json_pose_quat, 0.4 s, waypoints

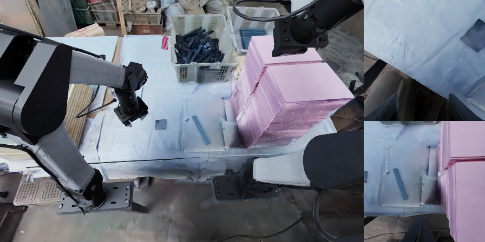R 275 -276 499, 44 0 -90, 0 -100 0, 0. L 270 138 192, 1 4 -100, 57 -82 -2, 47. Camera -74 0 768, 50 -7 -86, -7 -100 4
{"right": {"position": [0.275, -0.276, 0.499], "rotation": [0.001, -0.974, 0.002, -0.228], "gripper": 0.000}, "left": {"position": [0.270, 0.138, 0.192], "rotation": [0.016, -0.954, -0.300, -0.011], "gripper": 0.047}}

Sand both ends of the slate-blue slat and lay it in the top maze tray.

{"left": {"position": [0.279, -0.022, 0.162], "rotation": [0.012, -0.986, -0.166, -0.020]}}
